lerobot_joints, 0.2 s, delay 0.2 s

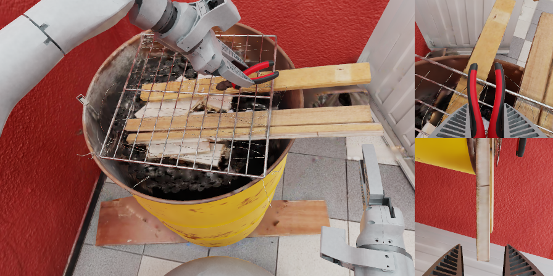R joints -84 -37 -17 -121 -79 -30 -2, 519 -245 207, 99 3 -11, 10 24 97, 53. L joints -19 27 64 -63 -25 46 -56, 680 22 235, 21 -55 -81, -91 -40 4, 40. Camera 246 -25 776, 43 17 -89, 19 -98 -9
{"right_j1.pos": -83.8, "right_j2.pos": -36.7, "right_j3.pos": -16.7, "right_j4.pos": -120.8, "right_j5.pos": -78.9, "right_j6.pos": -30.3, "right_j7.pos": -1.7, "right_grip.pos": 44, "left_j1.pos": -19.1, "left_j2.pos": 27.0, "left_j3.pos": 64.4, "left_j4.pos": -63.0, "left_j5.pos": -25.4, "left_j6.pos": 45.6, "left_j7.pos": -56.1, "left_grip.pos": 33}

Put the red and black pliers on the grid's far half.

{"right_j1.pos": -83.8, "right_j2.pos": -36.7, "right_j3.pos": -16.7, "right_j4.pos": -120.8, "right_j5.pos": -78.9, "right_j6.pos": -30.3, "right_j7.pos": -1.7, "right_grip.pos": 44, "left_j1.pos": -19.8, "left_j2.pos": 30.2, "left_j3.pos": 63.3, "left_j4.pos": -59.3, "left_j5.pos": -24.2, "left_j6.pos": 49.1, "left_j7.pos": -52.0, "left_grip.pos": 0}
